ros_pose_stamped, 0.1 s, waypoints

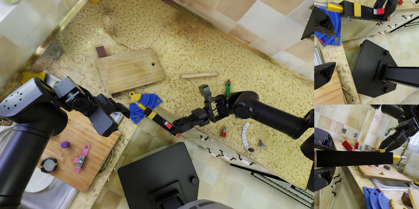R 330 -84 107, -5 99 -15, 39 -12 -91, 32. L 427 103 158, -40 -34 -85, -42 89 -16, 55. Camera 363 79 799, 13 -20 -97, -36 -92 14
right_pose: {position: {x: 0.3302, y: -0.0843, z: 0.1073}, orientation: {x: -0.741, y: -0.168, z: -0.114, w: 0.640}}
right_gripper: {position: 0.0319}
left_pose: {position: {x: 0.4269, y: 0.1034, z: 0.1576}, orientation: {x: 0.190, y: -0.943, z: 0.133, w: 0.237}}
left_gripper: {position: 0.0551}

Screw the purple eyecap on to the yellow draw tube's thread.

right_pose: {position: {x: 0.3263, y: -0.0957, z: 0.1100}, orientation: {x: -0.736, y: -0.199, z: -0.114, w: 0.637}}
right_gripper: {position: 0.0000}
left_pose: {position: {x: 0.4288, y: 0.1247, z: 0.1532}, orientation: {x: 0.191, y: -0.943, z: 0.133, w: 0.236}}
left_gripper: {position: 0.0563}
